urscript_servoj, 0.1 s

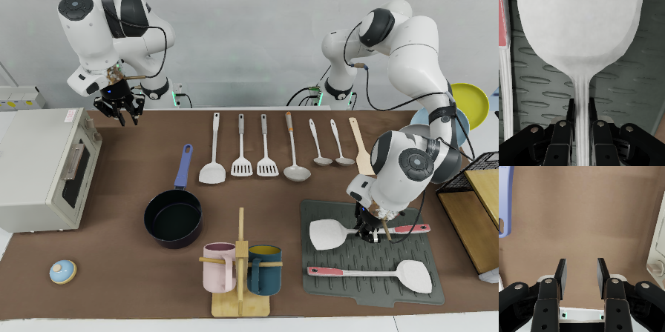R joints 26 -25 -20 -132 -8 108 7, 427 -377 234, -1 0 -100, 8 -100 0, 34. L joints 4 40 -25 -74 17 112 71, 727 299 77, 0 0 -100, -100 -2 0, 15. Camera 1056 -53 883, -58 4 -82, 3 100 2
servoj([0.4601, -0.4330, -0.3525, -2.3041, -0.1422, 1.8862, 0.1289]) # right
rq_move(155) # right
servoj([0.0697, 0.6997, -0.4375, -1.2866, 0.2902, 1.9484, 1.2379]) # left
rq_move(213) # left

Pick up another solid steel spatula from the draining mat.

rq_move(156) # right
servoj([0.0681, 0.7020, -0.4371, -1.2842, 0.2894, 1.9484, 1.2393]) # left
rq_move(255) # left
